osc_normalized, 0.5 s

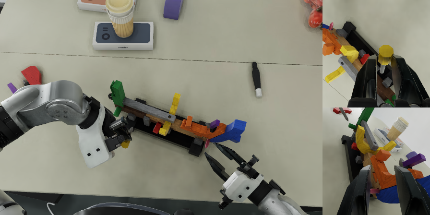R 230 -105 115, 60 79 -9, 70 -47 54, 24. L 222 84 126, -7 -52 -85, -39 80 -46, 14. Camera 62 -18 683, 41 6 -91, 14 -99 0

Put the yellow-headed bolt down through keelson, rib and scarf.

[0.000, 0.000, 0.000, 0.000, 0.000, 0.000, 0.40, 0.144, -0.151, 0.113, -0.182, 0.341, 0.396, 1.00]
